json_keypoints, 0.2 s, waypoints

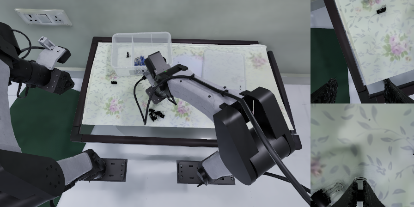R 298 -15 53, 27 15 -95, 60 -80 4, 9. L 260 290 203, 33 -13 -94, -35 -94 1, 52. Camera 6 -13 662, 38 1 -93, 3 -100 0
{"right": {"points": [266.0, -33.6, 166.8, 289.5, -3.6, 52.1, 306.9, -26.8, 53.2]}, "left": {"points": [221.0, 305.8, 315.3, 247.8, 256.5, 203.3, 272.9, 323.8, 202.7]}}

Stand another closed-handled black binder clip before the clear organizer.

{"right": {"points": [277.9, -37.8, 165.6, 331.9, 4.8, 66.5, 343.9, -17.0, 66.8]}, "left": {"points": [220.0, 305.2, 315.9, 246.9, 255.7, 203.9, 272.5, 323.9, 203.6]}}
